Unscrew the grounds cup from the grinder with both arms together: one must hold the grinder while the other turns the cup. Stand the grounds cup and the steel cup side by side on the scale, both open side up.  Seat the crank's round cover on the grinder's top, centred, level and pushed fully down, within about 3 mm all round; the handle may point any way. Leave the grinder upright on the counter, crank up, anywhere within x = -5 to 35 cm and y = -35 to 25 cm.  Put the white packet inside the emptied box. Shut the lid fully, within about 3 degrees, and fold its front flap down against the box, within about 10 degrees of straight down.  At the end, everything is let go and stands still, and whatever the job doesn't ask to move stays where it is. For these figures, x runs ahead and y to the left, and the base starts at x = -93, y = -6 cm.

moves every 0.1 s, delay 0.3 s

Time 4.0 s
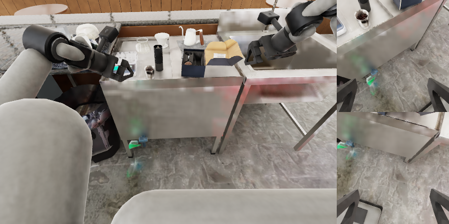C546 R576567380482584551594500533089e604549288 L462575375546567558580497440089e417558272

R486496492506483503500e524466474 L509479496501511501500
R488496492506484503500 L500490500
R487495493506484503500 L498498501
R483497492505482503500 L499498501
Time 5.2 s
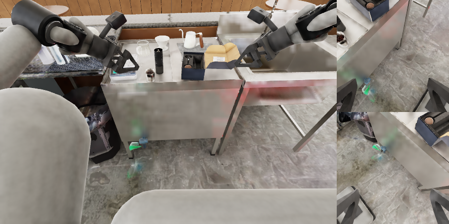C546 R559570375446572543563501578089e615539276 L468571373558566547564499423089e413552272

R491500495502492502500 L500497501
R495501496501495501500 L500498500
R496500497 L500498500
R497498497 L500497501
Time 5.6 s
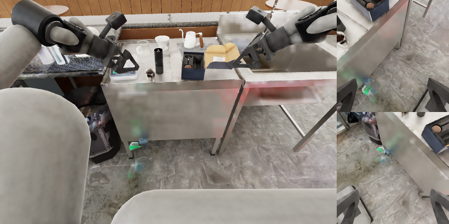C546 R556570374441570540556500583089e616539275 L468571373558566547564499423089e413552272

R498498498 L500497501
R498498498 L500497500
R498498498
R498498498 L500497500
R498498498 L500497500
R498498498 L500497500
R498498498
R498498498
R499498498
R499499499
hold
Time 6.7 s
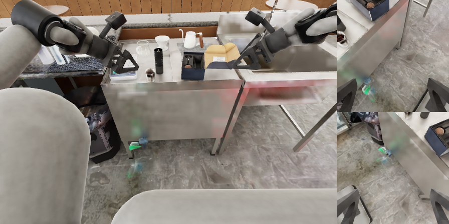C546 R555570373440570539554500584089e616540275 L468571373558567547564499423089e413552272

hold
B505501500
B510501500
B515501500
B518502500
B519502500
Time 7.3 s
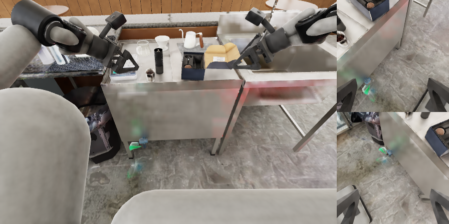C546 R555570374440570539554500584089e616539276 L468571374558567547564499423089e413552273

B519503500
B519503500
B519503500
B519503500
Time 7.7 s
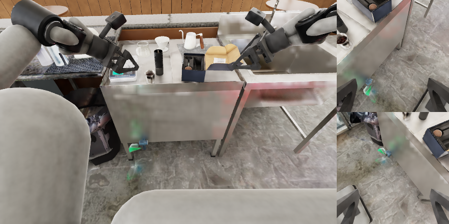C546 R556569377440570539554500584089e616539278 L469570377558567547564499423089e414551276

B519503500
B519503500
B520503500
B520503500
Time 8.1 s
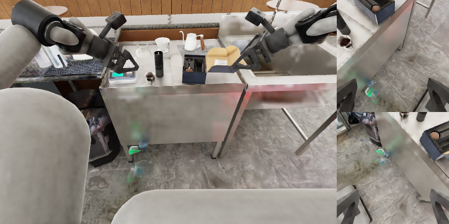C546 R554569377440570539554500584089e615538279 L466570377558567547564499423089e412551276

B520503500
B519503500
B519503500
B519503500
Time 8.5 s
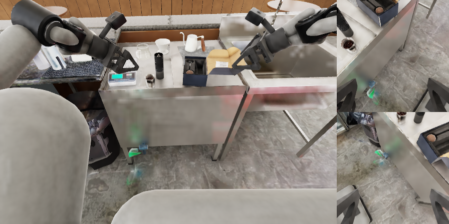C546 R555570377440570539554500584089e615539278 L468570378558567547564499423089e413551277

B519503500
B519503500
B519503500
B519503500
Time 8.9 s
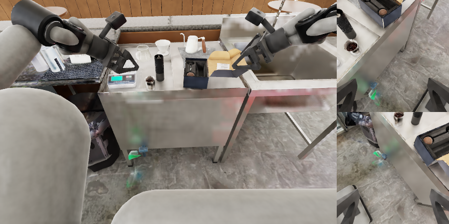C546 R551568376440570540555500584089e611537277 L464568377558567547563499422089e408549277

B519503500
B520503500
B520503500
B520503500
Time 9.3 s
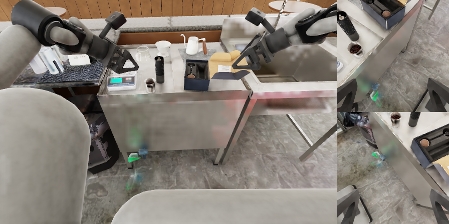C545 R557568377439570539553500585089e618538278 L469569376557567548564499424089e415550275

B519503500
B519503500
B519503500
B519503500
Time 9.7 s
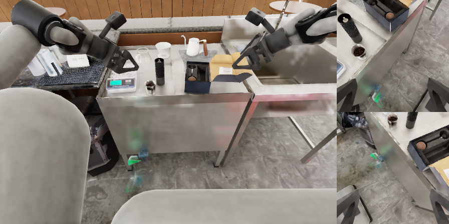C546 R557570376440570539554500584089e617539277 L470570377558567547564499423089e415551276

B519503500
B519503500
B519503500
B520503500
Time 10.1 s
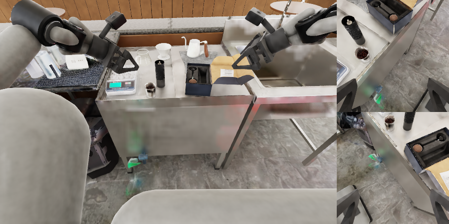C545 R555568375440570539554500584089e616537276 L468568375558567547564499423089e413549273

B520503500
B520503500
B519503500
B519503500
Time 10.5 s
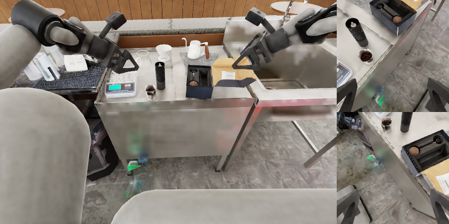C546 R556568379440570539555500584089e615538280 L468569380558567547563499423089e412550279

B519503500
B519503500
B519503500
B519503500
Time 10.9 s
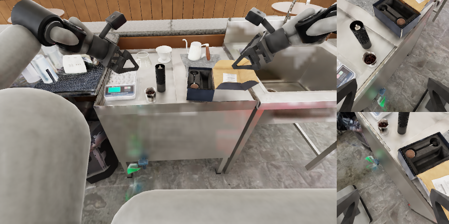C546 R557567379440570539554500584089e616537280 L469568380558567547563499423089e414549279

B519503500
B520503500
B520502500
B520502500
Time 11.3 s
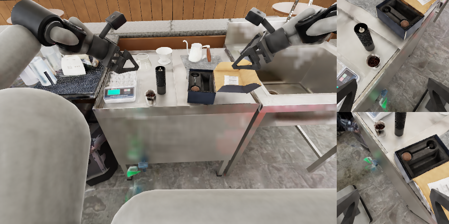C545 R556569376440570539554500584089e616539277 L468570376558567547564499423089e414551275

B519503500
B519503500
B519503500
B519503500
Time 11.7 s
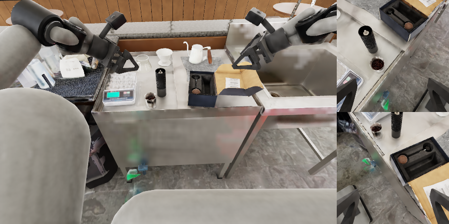C546 R557567374440570539554500584089e618536276 L469567374558567547564499423089e415548273

B520503500
B519503500
B519503500
B519503500
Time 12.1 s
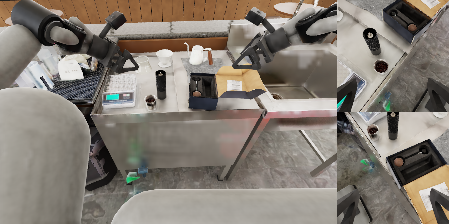C545 R556568377440570539554500584089e616537278 L468568377558567547564499423089e413550276

B519503500
B520503500
B520503500
B520503500
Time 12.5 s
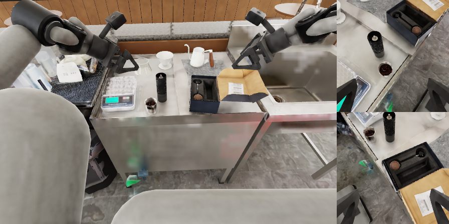C545 R555567377440570539554500584089e616536278 L467568376558567547564499423089e413549275

B519503500
B519503500
B519503500
B519503500
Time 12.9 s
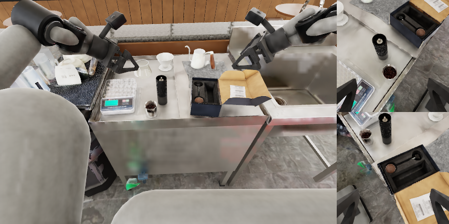C546 R553567372439570539554500584089e614536273 L466567371558567548564499423089e411548270

B519503500
B519503500
B519503500
B519503500
